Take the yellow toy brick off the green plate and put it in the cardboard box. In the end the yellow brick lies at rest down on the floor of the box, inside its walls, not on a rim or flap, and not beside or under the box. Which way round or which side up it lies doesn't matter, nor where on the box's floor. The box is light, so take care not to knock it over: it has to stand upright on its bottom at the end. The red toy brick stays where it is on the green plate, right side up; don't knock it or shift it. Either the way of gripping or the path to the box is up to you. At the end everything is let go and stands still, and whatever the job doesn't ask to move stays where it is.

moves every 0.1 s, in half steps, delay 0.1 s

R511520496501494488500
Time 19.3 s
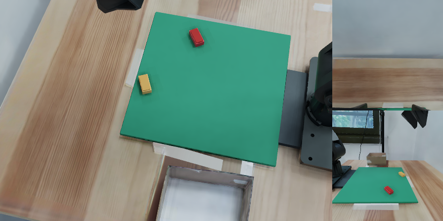C565 R481598343428567517523500597074

R520540492499488477500
R534578487500476455495
R538610484499466438495
R540638484500456426495
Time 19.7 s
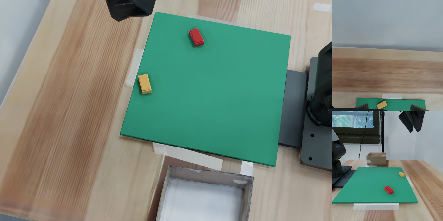C565 R485604342437577513517498599069

R540648484499450420500
R532642485498448424494
R528636486499448428500
R521608490498456442500
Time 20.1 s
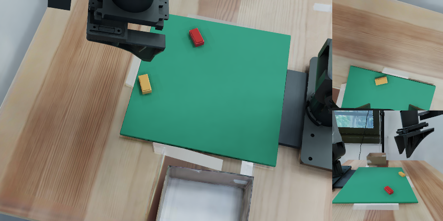C565 R493630339479598499491499600061

R518586494500464453500
R511550498500476471500
R508526500501484484500
R508510502502490490500
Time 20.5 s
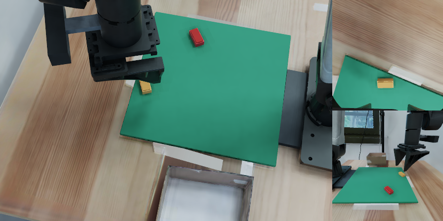C565 R494640338495600496479503598061

R508510500502492490500
R510512500502494490500
R511512498502494490500
R509512498502496492500
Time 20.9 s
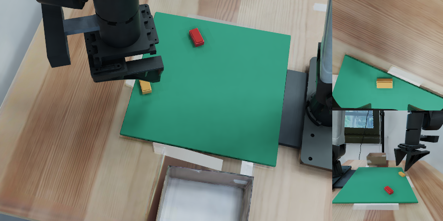C565 R494640338496600496476503597061

R506508499
R504504501
R504502501
hold
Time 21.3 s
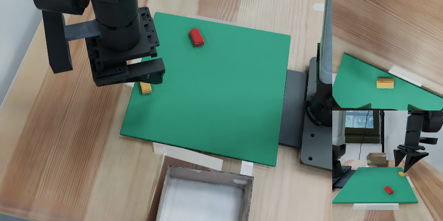C565 R495641338499600497475502597061

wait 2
R493512492
R485522484500504500500
R480530479
R474530480500508502500
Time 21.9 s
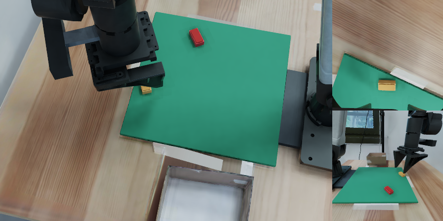C565 R494643337501600497474503597061

R480530487500508502500
R483530494499508504500
R484524497501506504500
R490518498
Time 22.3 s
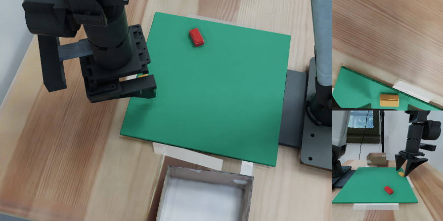C565 R491648335500600497475503597061

R497512497
R498508498
R497506497500504502495
R497504497500504502495
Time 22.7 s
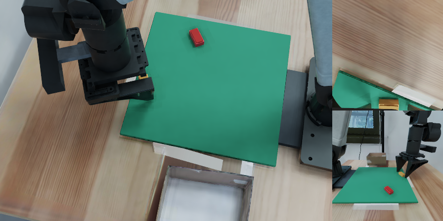C565 R491649335501600497476503597060

R498504498500504502492
R498504498500504502492
R500504498500504500495
R502504498498502500492
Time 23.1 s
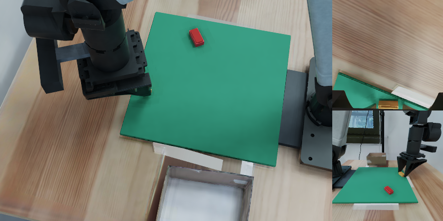C565 R490650335500600497476502597045

R502504498498502500492
R502502498500500500492
R504502499498500498492
R504502499498500498492
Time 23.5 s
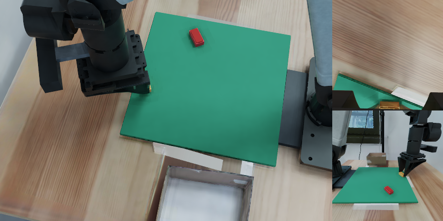C565 R490650335499600498477502597030

R504502499498500498492
R504502499498500498495
R504502499500500498492
R504502499500500498495
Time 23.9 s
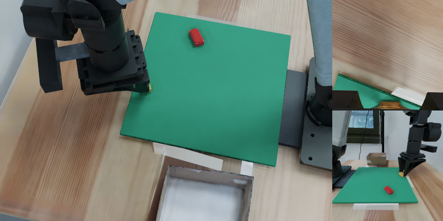C565 R490650335499600498477502597029

R504502501500500498495
R498488500500498500506
R491474502500496500500
R493446494500492500500
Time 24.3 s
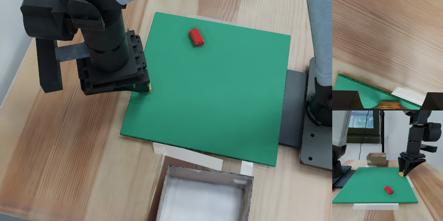C565 R492649335502600497477503597029

R485420486501490506500
R489406455501484513500
R502396427502482519500
R516406399502482521500
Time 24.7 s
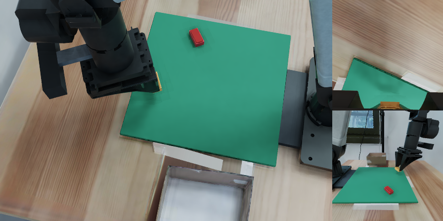C565 R496640328508600497470505595029

R525424387500486520500
R542454382499488514500
R557474381498492508500
R561482380499492506500
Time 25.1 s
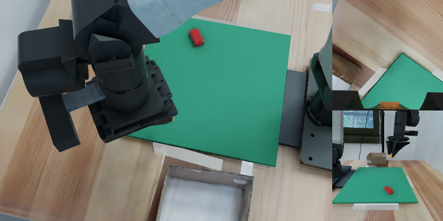C565 R502633308503600498458503590029

R560480378499494506500
R553480391498496508500
R548482404496500507500
R536480428496502507500
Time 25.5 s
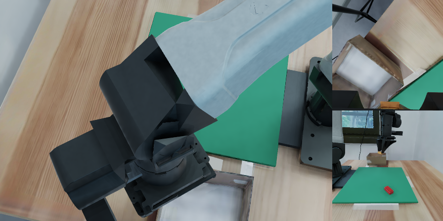C565 R511633289503600500449502586029

R527480442496504507500
R512480466496504507500
R500482482494506507500
R494482490494504507500
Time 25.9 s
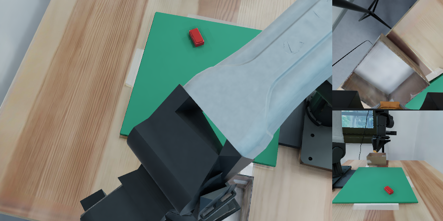C565 R515633283503600501449501586029

R492482492494502507500
R492482492494502509500
R492482492494502507500
R493482494494502507500
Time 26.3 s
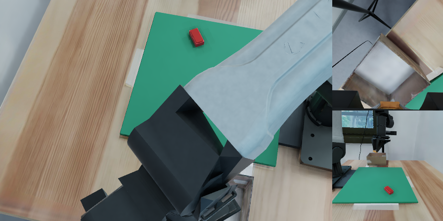C565 R516633283503600501451501587029

R491482494494500507500
R491484494496500507500
R493490494
R497496497
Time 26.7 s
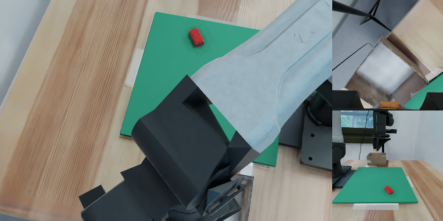C565 R515630282500600498451501587029

hold
hold
R501530496
R501560494
R508558500
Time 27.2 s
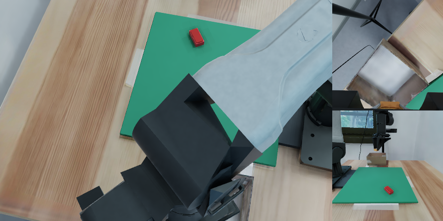C565 R513631280497600496451502587029

R524576513506500489500
R520594513506500489500
R523592515509500488500
R528584521512500484500
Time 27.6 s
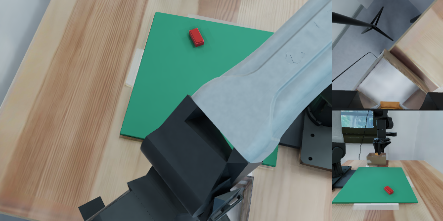C565 R512640279494600494450502587029

R523574517509500488500
R521562515508500490500
R524552520509500488500
R525540518508500490500
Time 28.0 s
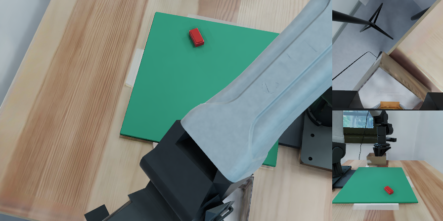C565 R512647279495600495451502587029

R523536517508500490500
R523534517508500490500
R523534517508500490500
R523532517508500490516
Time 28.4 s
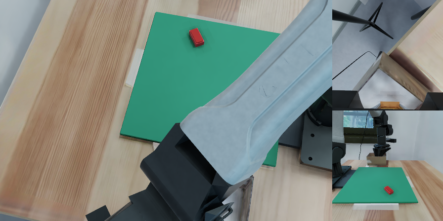C565 R512648279495600495451502587029

R523532517508500490516
R519524514506500491509
R510514508
R502504502
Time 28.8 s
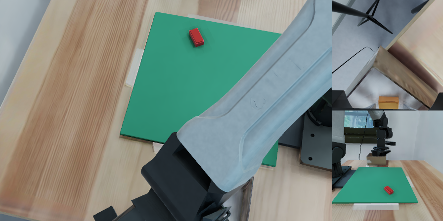C565 R515652281500600498451501587044

hold
hold
R493478496
R488454491
R482406488
